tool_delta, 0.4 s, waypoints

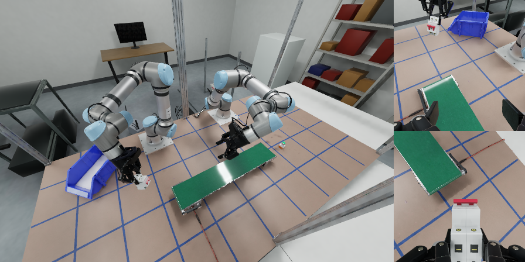R -289 661 332, 34 91 -23, -15 -19 -97, 38. L 105 595 455, -74 67 -1, -1 0 100, 87. Camera 953, 0 70 71, 100 0 0

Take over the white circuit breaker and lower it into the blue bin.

R302495429501474505462 L500500500500500500501
